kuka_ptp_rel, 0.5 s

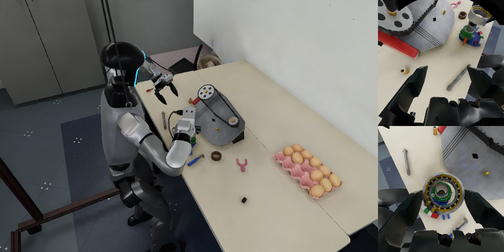R joints -48 -71 30 -38 83 54 -3, 240 -48 96, 33 64 -69, 88 -48 -2, 72. L joints -72 108 -84 -22 -70 4 -33, 239 179 108, 37 -64 -67, -86 -51 1, 81. Camera -68 -805 863, 28 68 -67, 93 -38 0

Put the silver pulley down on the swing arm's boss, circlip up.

R: PTP_REL {A1 2.56, A2 4.78, A3 4.90, A4 2.64, A5 -9.07, A6 -2.87, A7 1.26}
R: GRIP(31.8)
L: GRIP(81.4)
